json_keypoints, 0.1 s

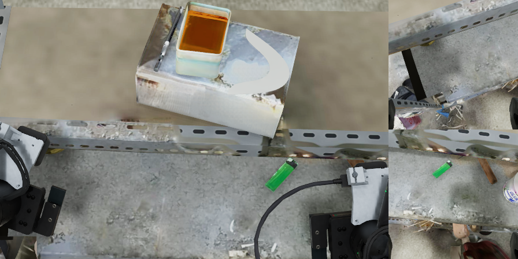R 315 -246 316, 64 4 -77, 17 -98 9, 98. L 323 226 309, 61 -12 -78, -25 -97 -4, 98. Camera -24 6 1119, 50 -2 -87, 7 -100 6
{"right": {"points": [238.4, -251.0, 408.1, 304.7, -188.4, 310.3, 324.9, -304.3, 321.1]}, "left": {"points": [249.0, 240.3, 402.9, 308.0, 168.4, 306.8, 337.2, 282.9, 311.8]}}

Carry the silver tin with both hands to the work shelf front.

{"right": {"points": [244.1, -236.9, 401.0, 311.5, -167.7, 308.4, 345.8, -279.5, 325.4]}, "left": {"points": [261.6, 223.7, 396.1, 315.9, 141.2, 305.8, 366.2, 247.6, 316.1]}}
